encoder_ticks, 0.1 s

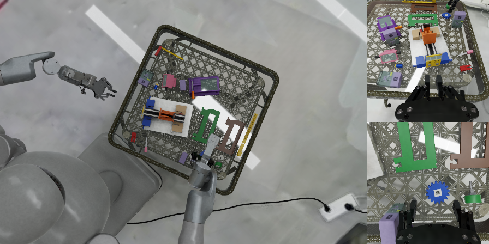R joints 56 56 -71 -93 103 61 -33, 465 -261 64, 27 9 -96, 34 -94 0, 64. L joints -94 85 122 -111 -61 -1 -35, 382 197 184, 37 -79 -49, -91 -42 -1, 12. Camera 414 -191 1491, 7 7 -99, 71 -70 0
2684,2690,1239,990,3218,2742,1674,64,973,3012,3431,790,1349,2032,1645,12

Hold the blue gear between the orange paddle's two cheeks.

2684,2688,1234,1002,3214,2743,1678,64,973,3012,3431,790,1349,2032,1645,11
